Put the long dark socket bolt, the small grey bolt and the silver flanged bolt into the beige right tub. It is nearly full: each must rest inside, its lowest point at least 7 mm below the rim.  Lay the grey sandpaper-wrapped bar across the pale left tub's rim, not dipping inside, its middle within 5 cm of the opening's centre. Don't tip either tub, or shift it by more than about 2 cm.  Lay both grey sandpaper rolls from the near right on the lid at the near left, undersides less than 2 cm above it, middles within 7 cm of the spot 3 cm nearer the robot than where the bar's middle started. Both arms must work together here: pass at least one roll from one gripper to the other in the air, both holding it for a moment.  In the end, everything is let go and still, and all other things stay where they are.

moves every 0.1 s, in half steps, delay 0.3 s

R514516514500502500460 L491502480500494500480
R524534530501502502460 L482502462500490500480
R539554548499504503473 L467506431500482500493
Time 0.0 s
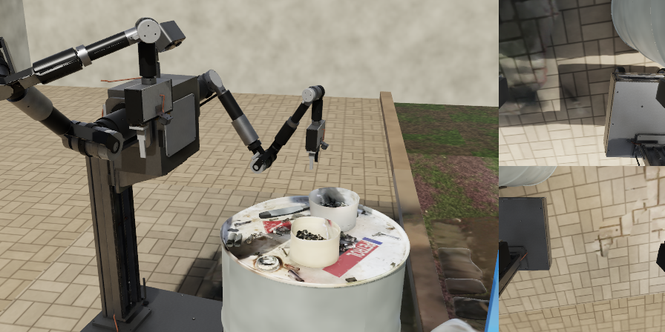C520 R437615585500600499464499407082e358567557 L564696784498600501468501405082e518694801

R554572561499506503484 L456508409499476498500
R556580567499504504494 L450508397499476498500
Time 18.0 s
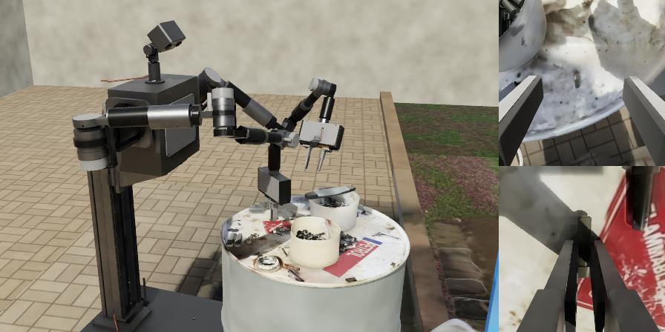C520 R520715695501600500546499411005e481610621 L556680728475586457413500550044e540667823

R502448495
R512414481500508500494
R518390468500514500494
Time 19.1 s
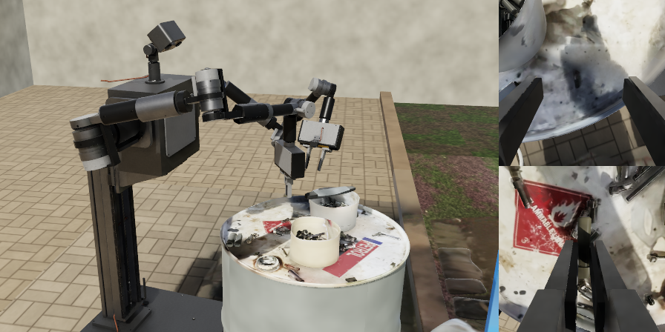C520 R532683670501600500530500405005e474595604 L556680728475586457413500550044e540667823

R547522400500514500495
R537544421500510500495
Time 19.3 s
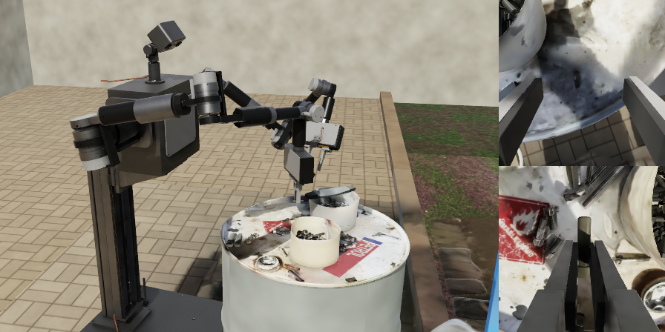C520 R538683657501600500525500403005e472596599 L556680728475586457413500550044e540667823

R517558458
R502562489
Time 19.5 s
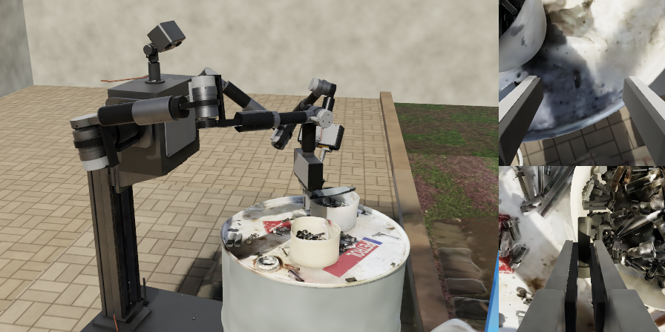C520 R544683645501600499519499402005e471597595 L556680728475586457413500550044e540667823

R497548499
R497532499
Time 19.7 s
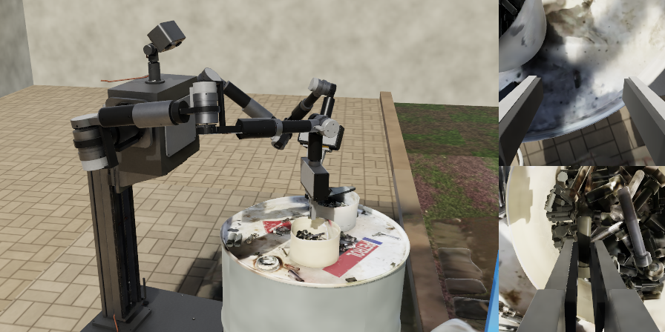C520 R547688638501600499516499401005e471601593 L556680728475586457413500550044e540667823

R498514501
R499504498
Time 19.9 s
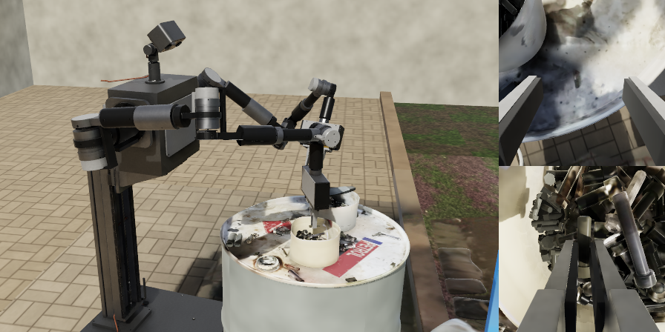C520 R548694637501600500516499401005e472604593 L556680728475586457413500550044e540667823

hold
hold
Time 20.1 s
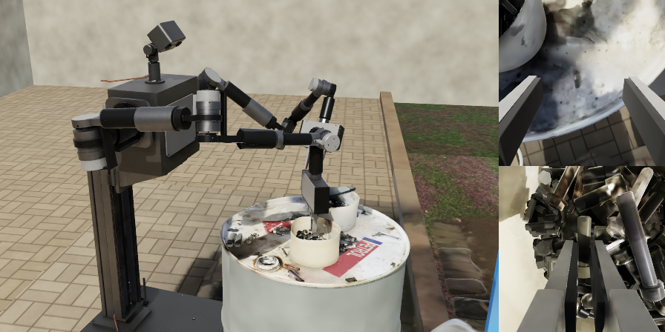C520 R547697637501600500516499401005e472605592 L556680728475586457413500550044e540667823

R500500500500500500517
R500498500500500500517
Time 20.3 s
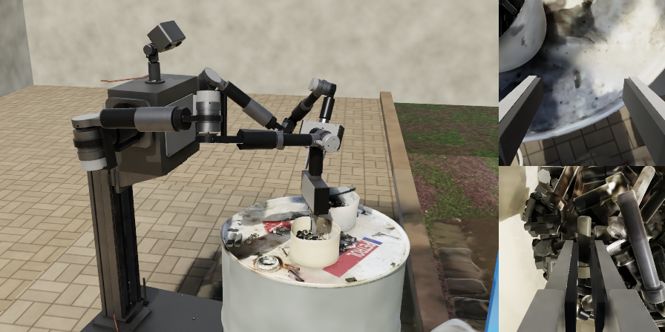C520 R547697637501600500516499401005e472605592 L556680728475586457413500550044e540667823

R500474500501500502506
R498448501
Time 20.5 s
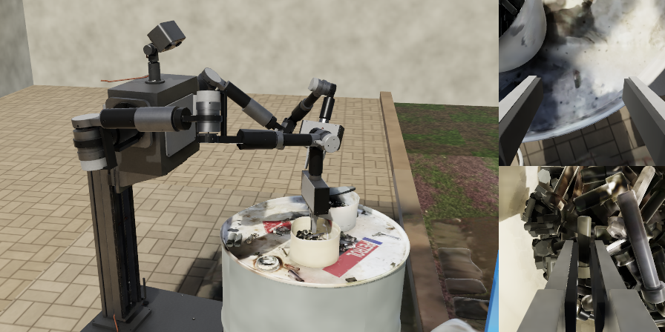C520 R547697637501600499516499401010e472605592 L556680728475586457413500550044e540667823

R496412501
R491386503
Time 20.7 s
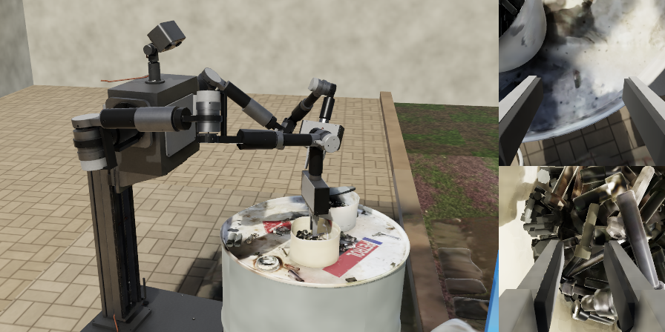C520 R547697637500600499516499401022e472605593 L556680728475586457413500550044e540667823

R446420515499504498540
R399464526499508498540
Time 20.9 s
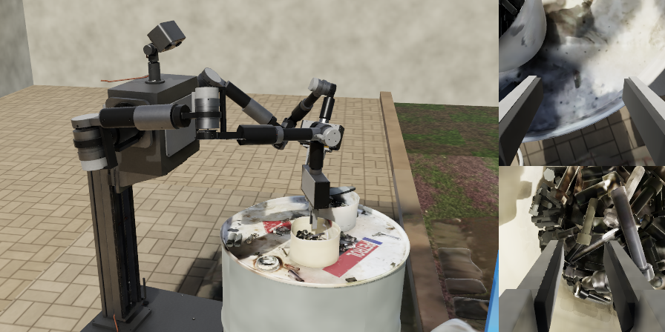C520 R547690637500600500516500401022e471602593 L556680728475586457413500550044e540667823

R381506524500510500534
R384530525500510500520
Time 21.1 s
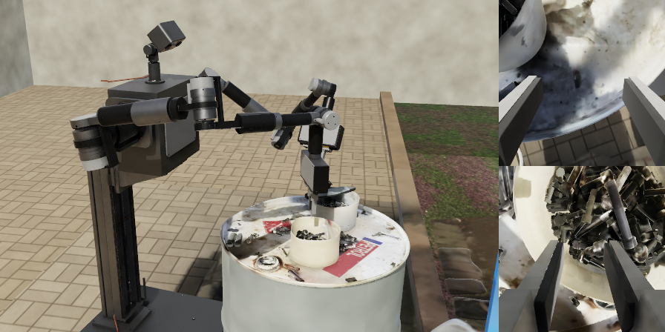C520 R544679639500600500515500401034e469596592 L556680728475586457413500550044e540667823

R385552525500510500505
R392564524500510500500e476486475
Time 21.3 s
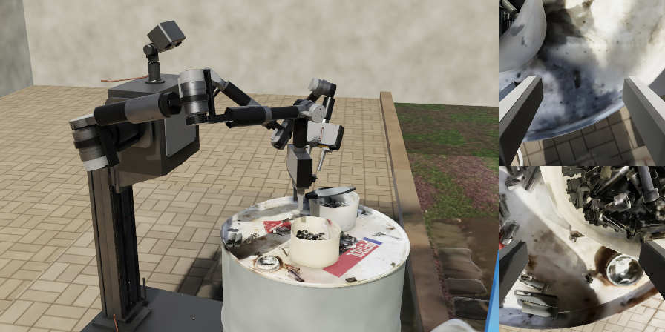C520 R532677642500600499511499401069e464591586 L556680728475586457413500550044e540667823

R391568522500508500500e484488485
R391568522498508501500
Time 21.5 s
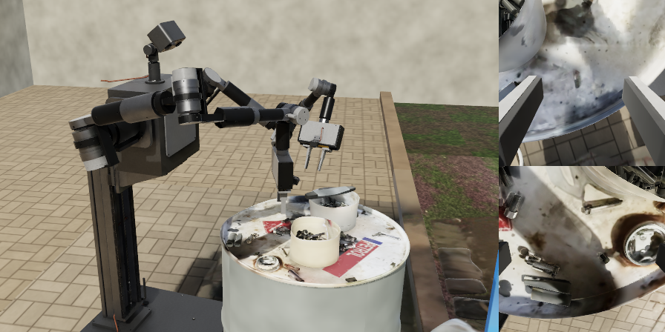C520 R520682645500600500507500400081e461589581 L556680728475586457413500550044e540667823

R397564522498508501500
R404562522501508502500
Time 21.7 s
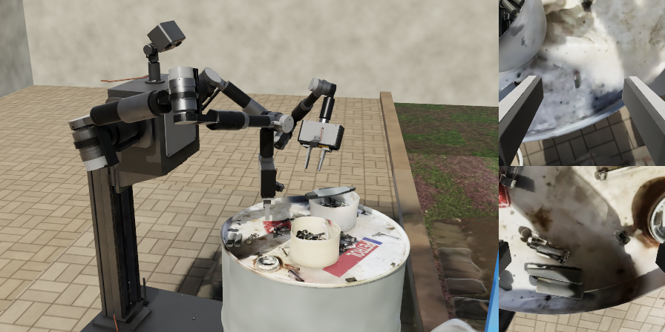C520 R509689648501600500503500400081e459588579 L556680728475586457413500550044e540667823

R429544515
R454528508498504501500
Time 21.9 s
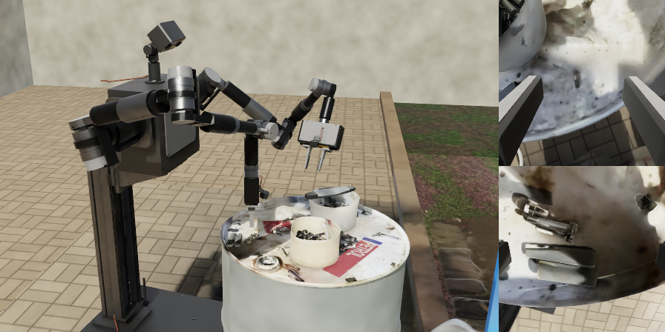C520 R498696650501600500499500400081e458588578 L556680728475586457413500550044e540667823

R481514505
R492504503
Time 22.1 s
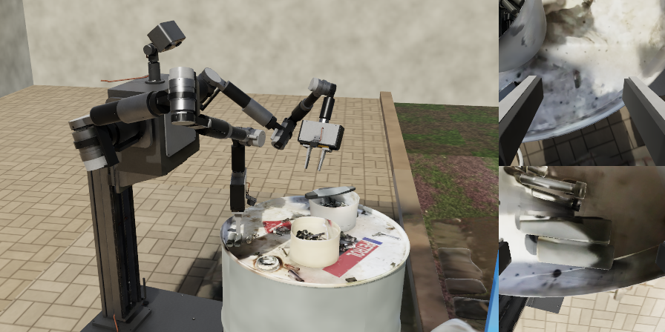C520 R488702652500600500496500400081e458588578 L556680728475586457413500550044e540667823

hold
hold
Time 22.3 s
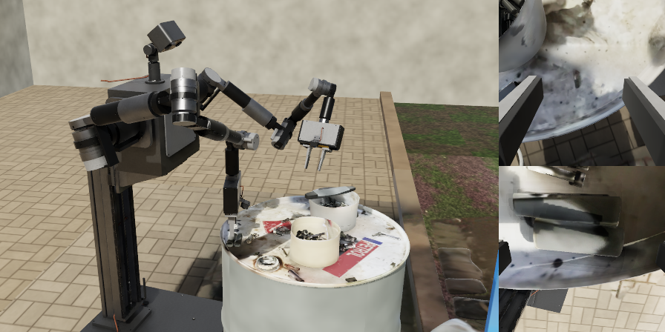C520 R485704653500600500494500400081e459589578 L556680728475586457413500550044e540667823

R503516501
R503534503
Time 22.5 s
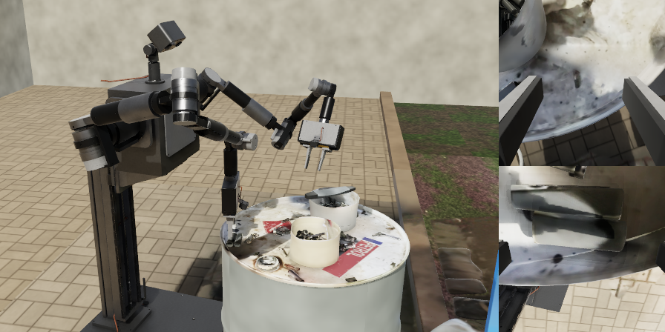C520 R484704653500600499495499400081e459589579 L556680728475586457413500550044e540667823

R499540503
R498538501
R498528501
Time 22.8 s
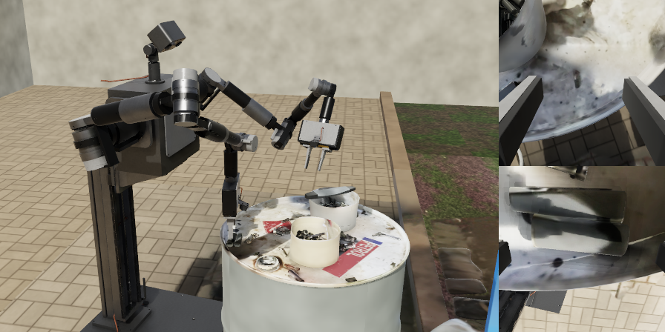C520 R485707654501600499495499400081e460590579 L556680728475586457413500550044e540667823

R498518501
R500508500502498499460
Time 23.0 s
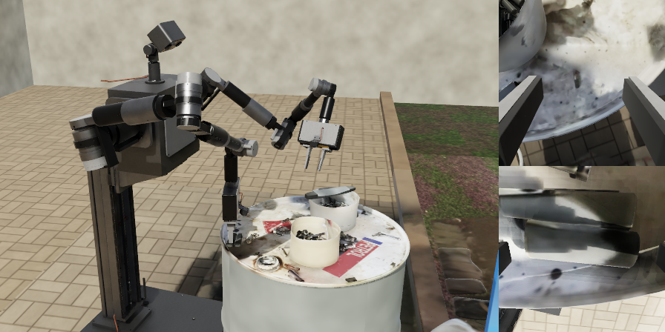C520 R485711654501600499495499400081e461592580 L556680728475586457413500550044e540667823

R500504500502498499460
R500502500500500500460
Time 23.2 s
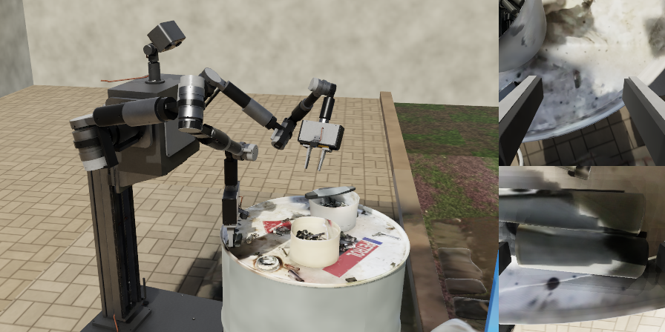C520 R484713654500600499495499400081e462594580 L556680728475586457413500550044e540667823

R500500500500500500460
R500500500500500500460
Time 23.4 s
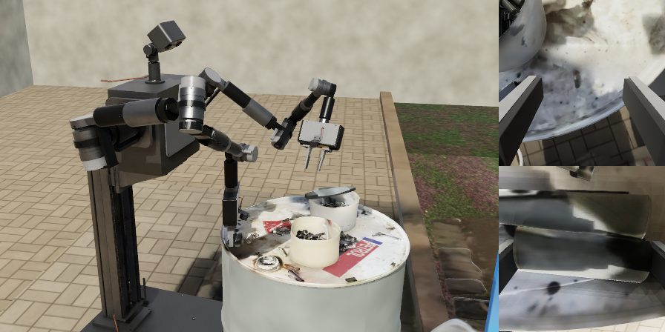C520 R485714654501600500495500400068e462594580 L556680728475586457413500550044e540667823

hold
R505482507500502500490
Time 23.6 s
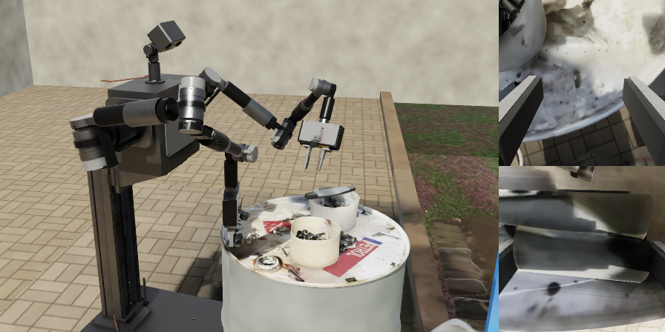C520 R485714654501600500496500400068e462594580 L556680728475586457413500550044e540667823

R510462516
R532466554500514500490
R552478585500524500490
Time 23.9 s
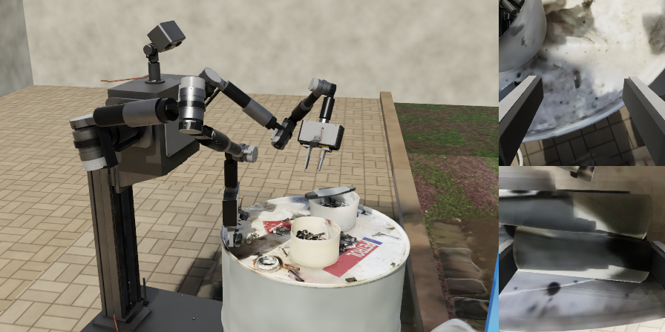C520 R485714654501600500495500400068e462594580 L556680728475586457413500550044e540667823

R560482602500524500490
R562482605500526500490
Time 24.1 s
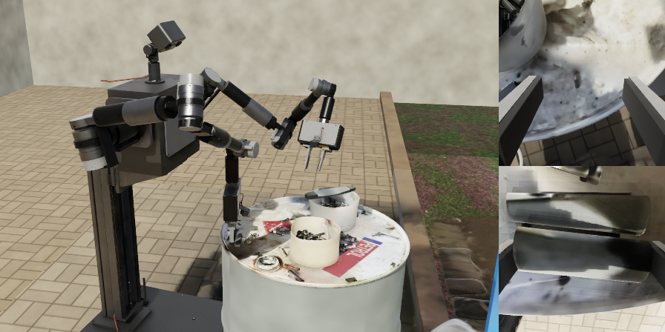C520 R486710657500600500492500400068e463593583 L556680728475586457413500550044e540667823

R561486610500526500490
R561488610500526500490
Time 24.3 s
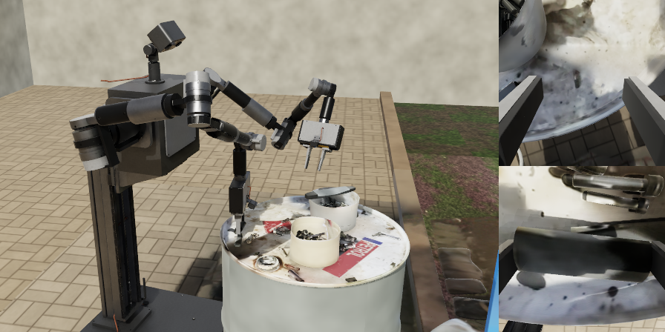C520 R493708667501600500482500402068e468593591 L556680728475586457413500550044e540667823

R561492610500526500490
R561496610500526500490
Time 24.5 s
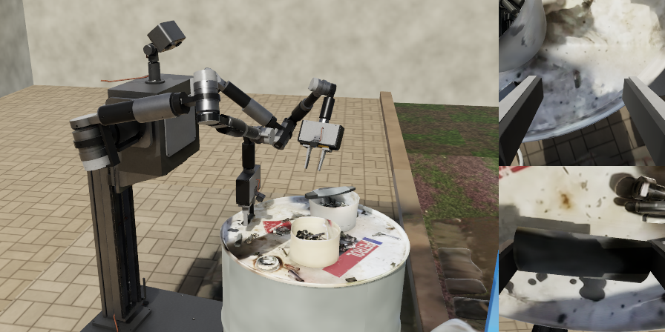C520 R500706677500600500472500404068e472594601 L556680728475586457413500550044e540667823

R556506603502524499490
R553512598502522499490
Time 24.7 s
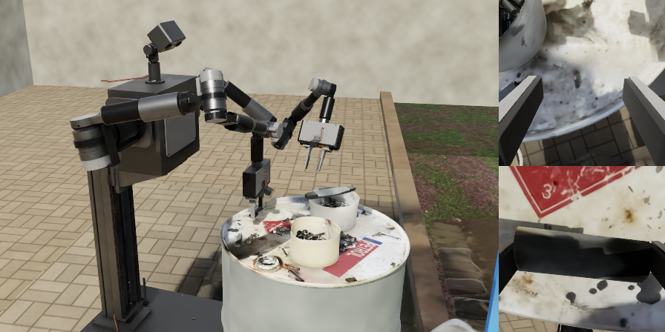C520 R507705689500600500462500407068e476596612 L556680728475586457413500550044e540667823

R529532557500512500490
R506552521e509560518
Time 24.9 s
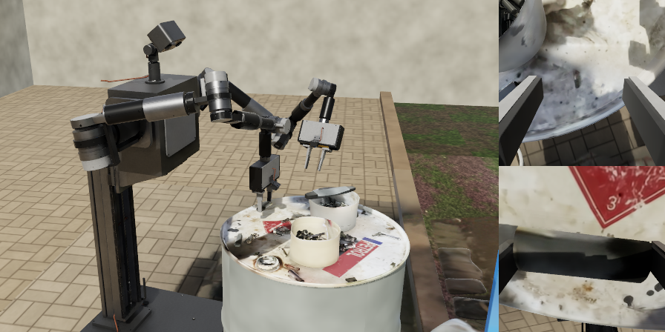C520 R513704700501600500453500412068e479600623 L556680728475586457413500550044e540667823

R499544503e508556497
R496526506
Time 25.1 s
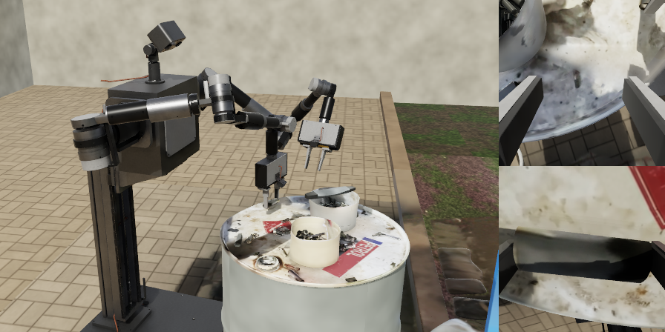C520 R518706708501600500447501415068e480604632 L556680728475586457413500550044e540667823

R499512503
hold
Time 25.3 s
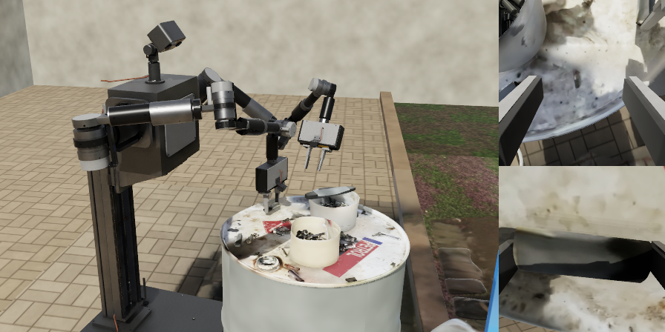C520 R518712710501600500447500415068e481609634 L556680728475586457413500550044e540667823

hold
hold
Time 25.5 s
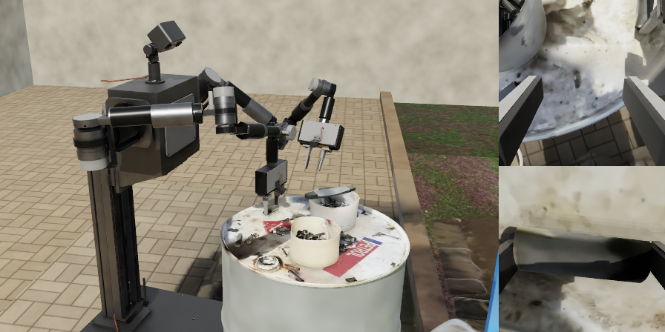C520 R518714710500600500447500415068e481612633 L556680728475586457413500550044e540667823

R499498498500500500514
R499498498500500500514
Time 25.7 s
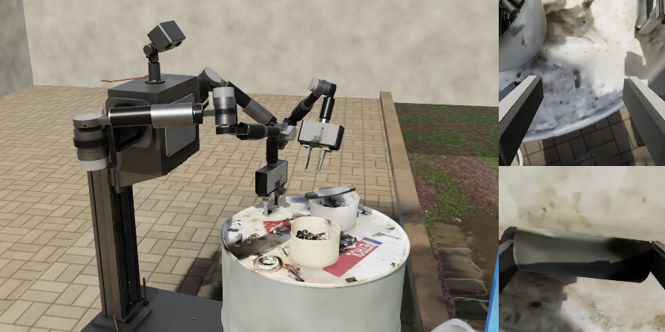C520 R518714710500600500447500415068e481612633 L556680728475586457413500550044e540667823

R500474500500500500508
R499450498e500490487
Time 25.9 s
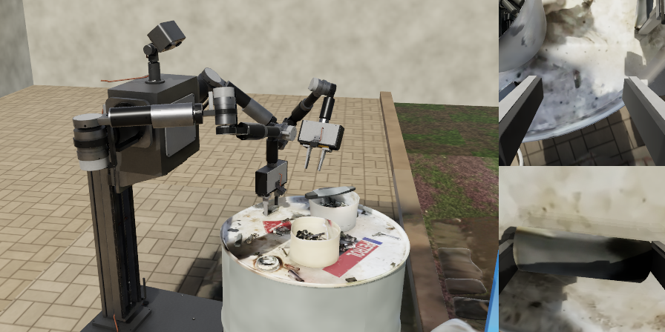C520 R518714710500600500447500415070e481612633 L556680728475586457413500550044e540667823

R487450469504476494460e496482437
R474460439509454488460
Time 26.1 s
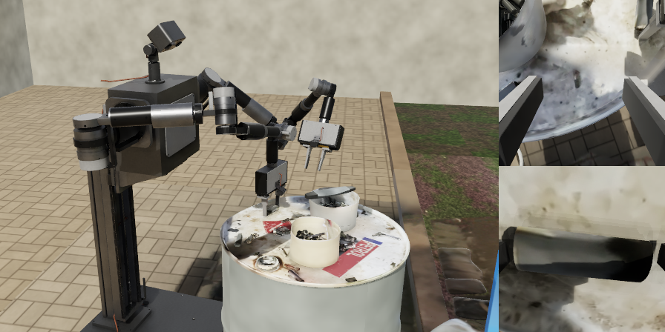C520 R518713710500600500447500415082e481612633 L556680728475586457413500550044e540667823

R469478415508442482480
R465494410510432480491
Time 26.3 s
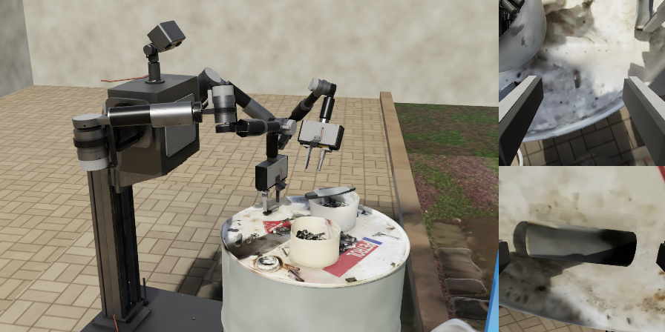C520 R518708709501600501450501413069e481610630 L556680728475586457413500550044e540667823

R462502407510430480500
R463502409510430480500
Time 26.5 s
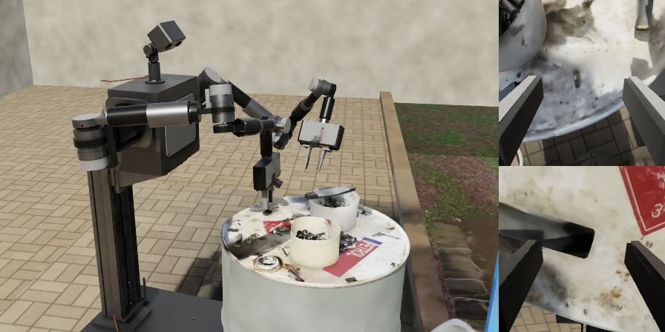C520 R514705702506600504469506405043e479607618 L556680728475586457413500550044e540667823

R462502407510430480500
R462502407510430480500
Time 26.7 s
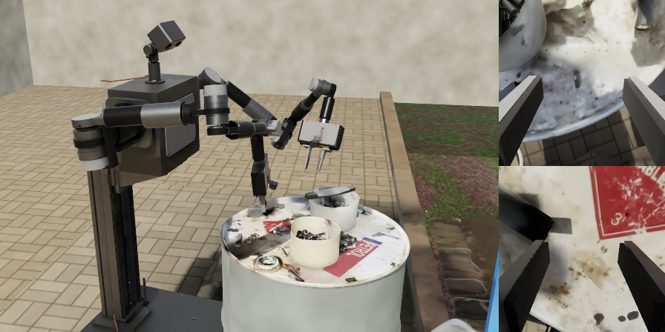C520 R510704693512599511496511401038e476604604 L556680728475586457413500550044e540667823

R460504408510432481500
R460504408510432481500
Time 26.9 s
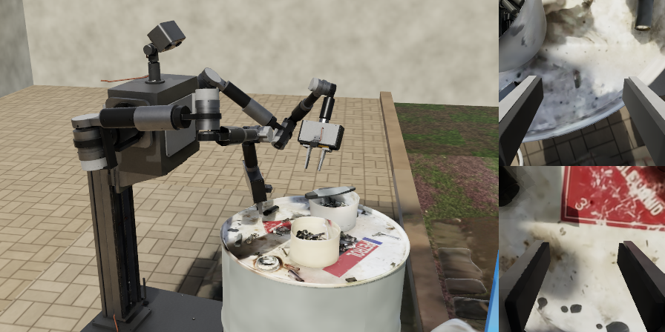C520 R507704684516597518525514404037e470604589 L556680728475586457413500550044e540667823

R460504408510432481500
R460504408510434481500
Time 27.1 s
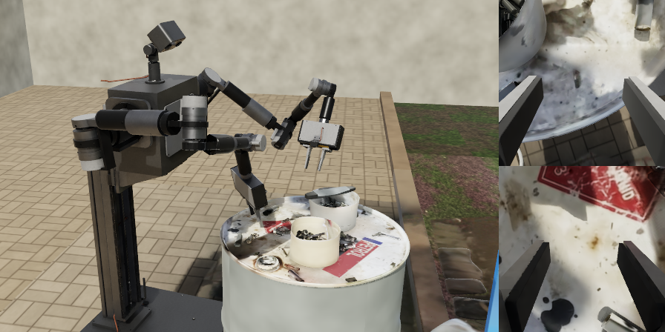C520 R503705675518595526552513416037e461606575 L556680728475586457413500550044e540667823

R461504410510434481500
R462504412512434481500
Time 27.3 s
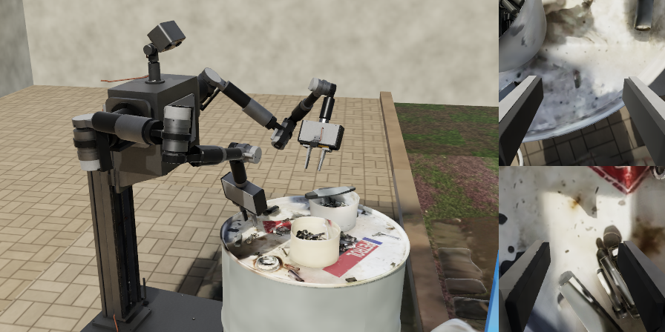C520 R498705665516593534574511434037e451610562 L556680728475586457413500550044e540667823

R471502432510452486500
R480502452505468492500e453508477
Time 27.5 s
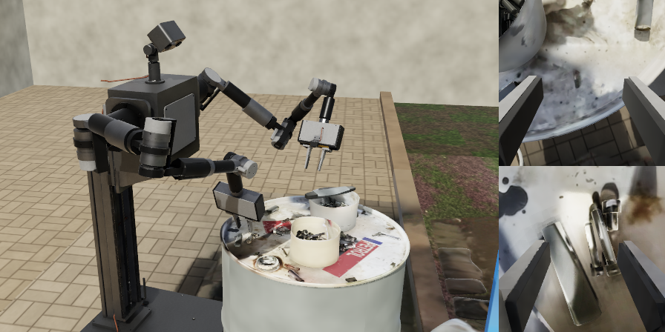C520 R494706656513590541590507457037e439614552 L556680728475586457413500550044e540667823

R491500476503484497500e482496492
R497502492
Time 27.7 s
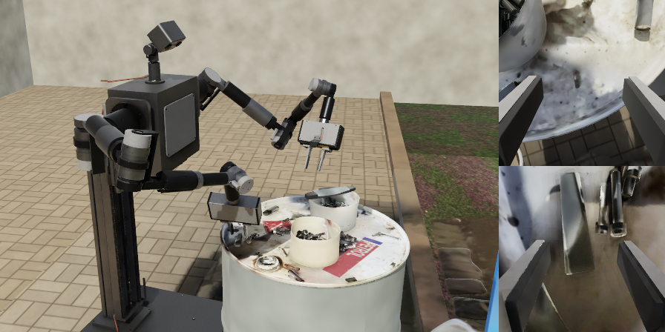C520 R490706647508588547598502480037e429618546 L556680728475586457413500550044e540667823

hold
hold
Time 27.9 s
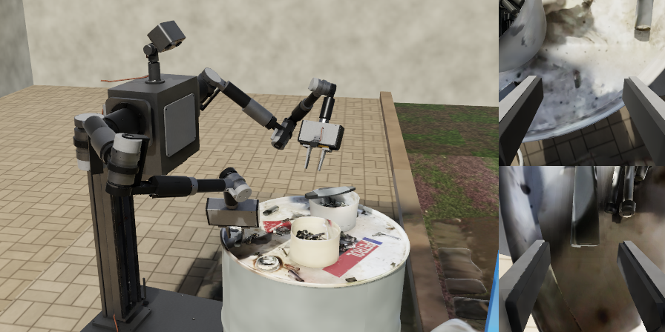C520 R488706644505587550599499490037e425619544 L556680728475586457413500550044e540667823

hold
R501512508500496500500
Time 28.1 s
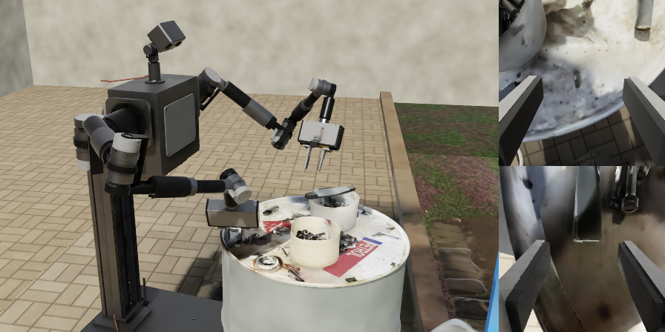C520 R488706643505587550600500490037e425619544 L556680728475586457413500550044e540667823

R504528518499494498500
R504534522
R501534521
R499524515
